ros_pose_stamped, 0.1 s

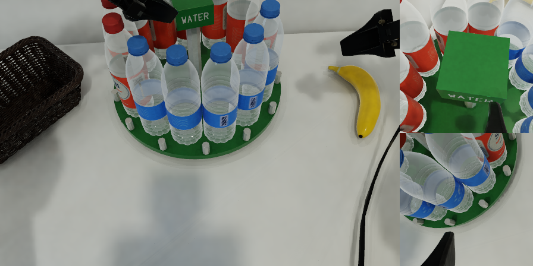R 349 -225 251, 43 52 -73, 43 -83 -34, 100. L 417 75 281, 25 -65 -71, -93 -37 1, 48. Camera -8 10 587, 54 3 -84, -1 -100 -4
right_pose: {position: {x: 0.3488, y: -0.2247, z: 0.2512}, orientation: {x: -0.917, y: -0.165, z: -0.278, w: 0.235}}
right_gripper: {position: 0.0997}
left_pose: {position: {x: 0.4171, y: 0.0748, z: 0.2808}, orientation: {x: 0.768, y: -0.516, z: 0.311, w: 0.217}}
left_gripper: {position: 0.0476}

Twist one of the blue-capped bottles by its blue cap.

right_pose: {position: {x: 0.3489, y: -0.2245, z: 0.2513}, orientation: {x: -0.916, y: -0.166, z: -0.278, w: 0.236}}
right_gripper: {position: 0.0998}
left_pose: {position: {x: 0.4050, y: 0.0860, z: 0.2878}, orientation: {x: 0.768, y: -0.515, z: 0.316, w: 0.210}}
left_gripper: {position: 0.0465}
